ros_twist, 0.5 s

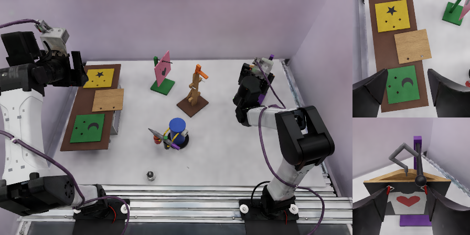R 485 -308 199, 85 -53 6, -53 -85 0, 59. L 348 352 339, 81 -7 -58, -8 -100 1, 64. Camera -133 7 827, 54 2 -84, 1 -100 -3

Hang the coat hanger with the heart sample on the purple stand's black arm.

right_twist: {linear: {x: 0.000, y: -0.001, z: 0.000}, angular: {x: 0.00, y: 0.00, z: 0.00}}
right_gripper: {position: 0.019}
left_twist: {linear: {x: 0.000, y: 0.000, z: 0.000}, angular: {x: 0.00, y: 0.00, z: 0.00}}
left_gripper: {position: 0.064}
